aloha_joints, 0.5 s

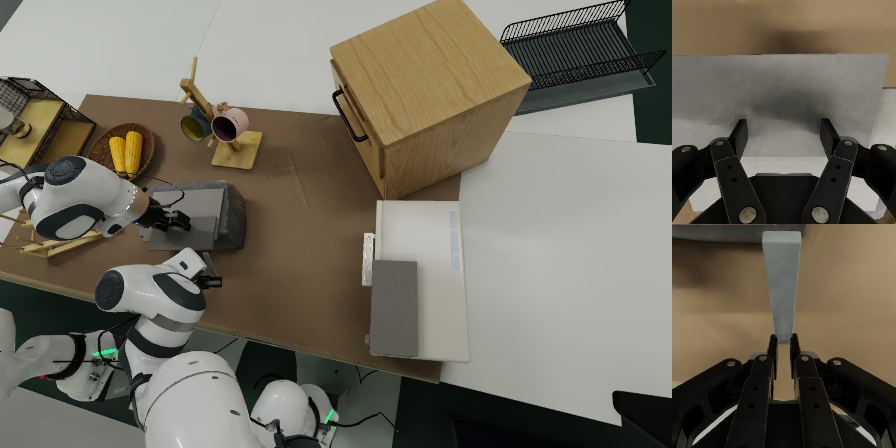R joints 80 -30 -35 -153 -33 133 59, 304 -96 99, 21 3 -98, 19 -98 1, 14. L joints -63 0 21 -119 0 119 131, 428 48 136, 0 0 -100, -18 98 -1, 70. Camera 255 -583 921, 30 20 -93, 20 -97 -15
[-1.091, 0.002, 0.365, -2.083, -0.003, 2.076, 2.291, 0.80, 1.396, -0.516, -0.615, -2.671, -0.570, 2.322, 1.035, 0.16]

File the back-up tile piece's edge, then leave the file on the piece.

[-1.091, 0.005, 0.365, -2.086, -0.002, 2.076, 2.291, 0.80, 1.525, -0.275, -0.599, -2.514, -0.454, 2.400, 1.088, 0.00]
